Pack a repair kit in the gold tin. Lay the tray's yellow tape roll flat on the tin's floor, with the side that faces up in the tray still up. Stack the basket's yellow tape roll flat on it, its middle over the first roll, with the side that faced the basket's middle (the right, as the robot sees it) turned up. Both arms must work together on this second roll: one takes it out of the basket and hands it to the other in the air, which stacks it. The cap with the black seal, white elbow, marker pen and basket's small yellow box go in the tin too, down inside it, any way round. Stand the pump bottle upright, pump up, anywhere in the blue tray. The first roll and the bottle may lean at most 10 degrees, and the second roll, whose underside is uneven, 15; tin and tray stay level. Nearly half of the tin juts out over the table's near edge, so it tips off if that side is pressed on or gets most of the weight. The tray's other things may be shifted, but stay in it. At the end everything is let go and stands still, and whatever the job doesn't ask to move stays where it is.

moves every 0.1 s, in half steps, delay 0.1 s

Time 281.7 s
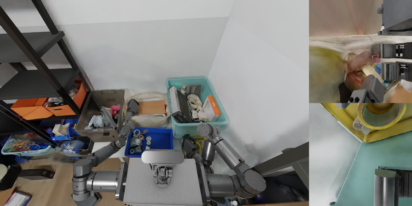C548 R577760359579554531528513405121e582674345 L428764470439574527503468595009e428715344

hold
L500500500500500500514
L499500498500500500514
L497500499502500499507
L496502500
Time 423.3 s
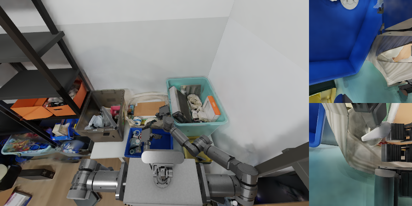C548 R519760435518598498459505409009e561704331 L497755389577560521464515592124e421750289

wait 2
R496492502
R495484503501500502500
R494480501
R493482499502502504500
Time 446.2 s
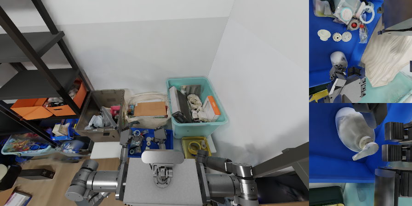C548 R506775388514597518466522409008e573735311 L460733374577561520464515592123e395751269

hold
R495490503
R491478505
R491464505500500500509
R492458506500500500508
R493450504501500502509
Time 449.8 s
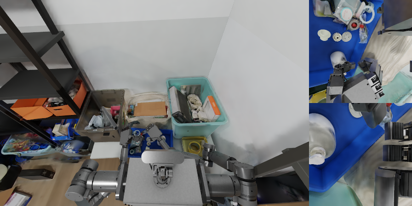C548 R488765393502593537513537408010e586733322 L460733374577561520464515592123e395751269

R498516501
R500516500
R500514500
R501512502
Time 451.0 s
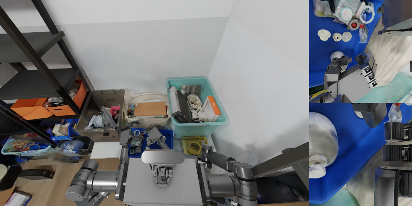C548 R488772393502593538515537408010e584734320 L460733374577561520464515592123e395751269

R501506502
R500504500
R500504500
R500504500
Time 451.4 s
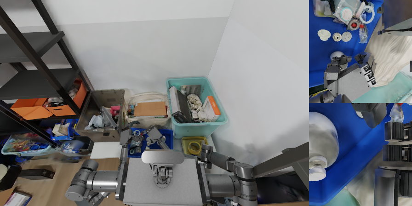C548 R488773393502593538515537408010e584734319 L460733374577561520464515592123e395751269

R500504500
R500504500
R500504500
R500506500
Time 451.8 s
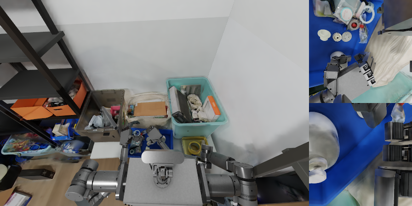C548 R488774393502593538515537408010e583734319 L460733374577561520464515592123e395751269

R500506500
R502504499
R500502500
hold
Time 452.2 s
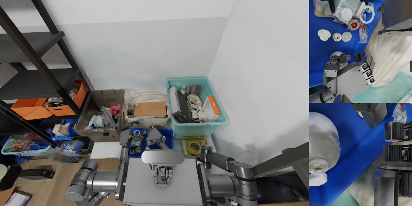C548 R488775393502593538515537408010e583734319 L460733374577561520464515592123e395751269

hold
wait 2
R499500507500496500500
R497500513
R498498510
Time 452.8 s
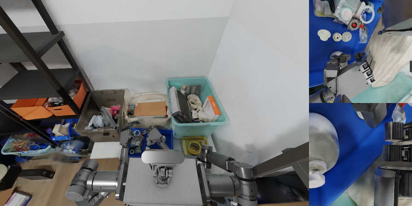C548 R488775393501593537516537408010e583733319 L460733374577561520464515592123e395751269

R497500508
R496500509
R496500509
R496500509
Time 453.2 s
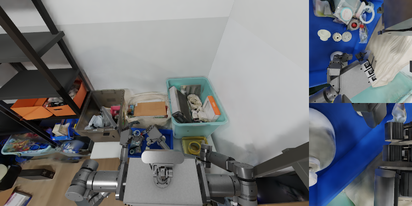C548 R488776395502593538516537409010e582732320 L460733374577561520464515592123e395751269

R496500509
R497500508
R499498507
R499498507
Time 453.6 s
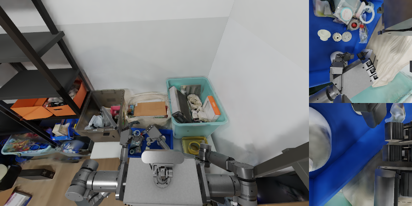C548 R487776397502593538516537409011e580731321 L460733374577561520464515592123e395751269

R496500506
R498500505
R498500505
R498500505
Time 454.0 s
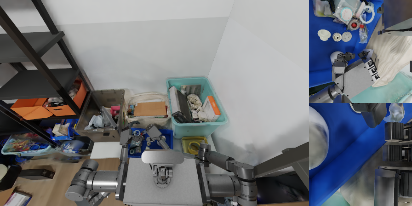C548 R487776398502593538516537409011e579730321 L460733374577561520464515592123e395751269

R497500504
hold
R499500503
R498500505
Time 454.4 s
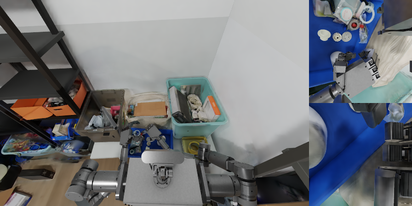C548 R486776399502593538516537409010e578730321 L460733374577561520464515592123e395751269

R498500505
R500500504
R500498504
R498500505
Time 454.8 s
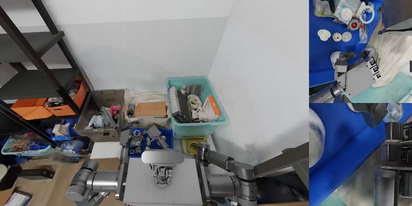C548 R486776400501593538516537409009e577729321 L460733374577561520464515592123e395751269

R498500505
hold
hold
hold
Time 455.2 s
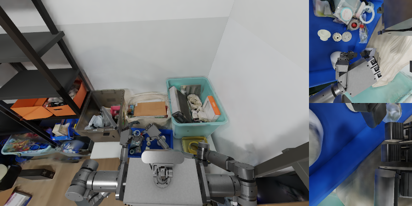C548 R485776400501593538517537409009e576728322 L460733374577561520464515592123e395751269

hold
R499500503
R498500505
R497500508
R499500507
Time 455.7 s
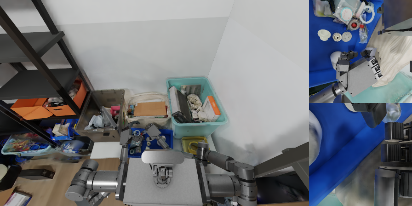C548 R485776401501593537517537409008e575728322 L460733374577561520464515592123e395751269

R499500507
R498500505
R498500505
R498500505
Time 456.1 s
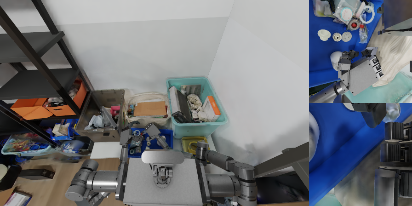C548 R484776402501593537517537409007e574727322 L460733374577561520464515592123e395751269

R498498505
R500500504
R500500504502500499500
R500500504
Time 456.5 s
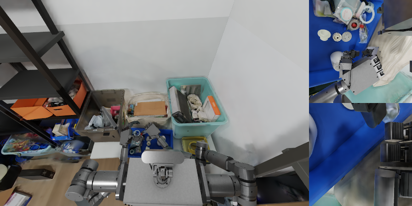C548 R484776403501593538517537409007e572726322 L460733374577561520464515592123e395751269

R498498505
R498500505
R498500505
R498498505
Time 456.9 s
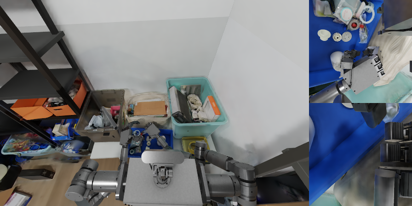C548 R484776404501592538517537409007e571725322 L460733374577561520464515592123e395751269

hold
hold
hold
hold
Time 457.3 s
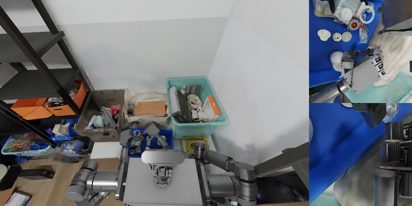C548 R483776404501592538517537409007e571725322 L460733374577561520464515592123e395751269

R504496489
R510492479500502500500
R511492477
R516474470498502501507
R522454464498502501507
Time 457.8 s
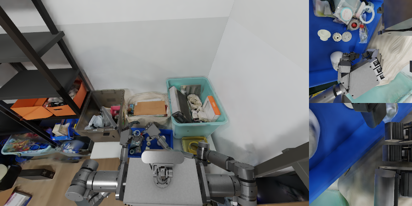C548 R486772401503592540516539409012e578728322 L460733374577561520464515592123e395751269

R526440467497500504514
R528432472497500504511
R529428474497500504516
R528426475498500501512
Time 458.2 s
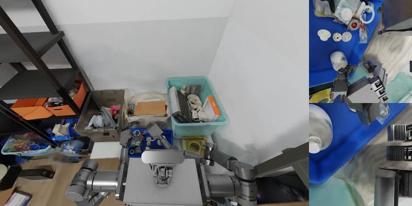C548 R491759394502592539516539409029e590732324 L460733374577561520464515592123e395751269

R523438479498500501512
R519452484498500501508
R512476492
R501492497
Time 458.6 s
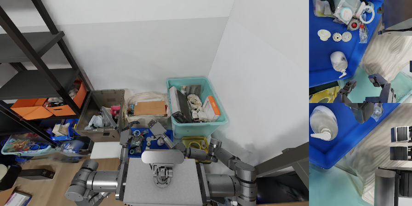C548 R495747390502592539515538409042e597728328 L460733374577561520464515592123e395751269

hold
hold
hold
hold
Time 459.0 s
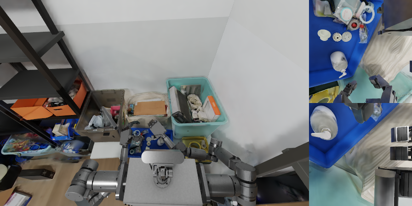C548 R496746390502592539515538409043e597728329 L460733374577561520464515592123e395751269

hold
hold
hold
hold
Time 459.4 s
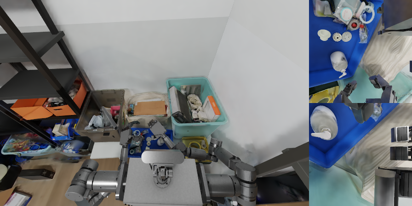C548 R496746390502592539515538409043e597728329 L460733374577561520464515592123e395751269

hold
hold
hold
hold
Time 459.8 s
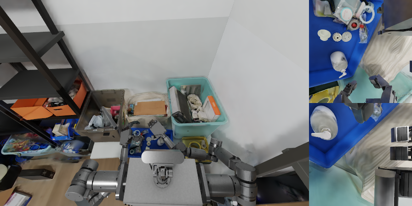C548 R496746390502592539515538409043e597728329 L460733374577561520464515592123e395751269

done
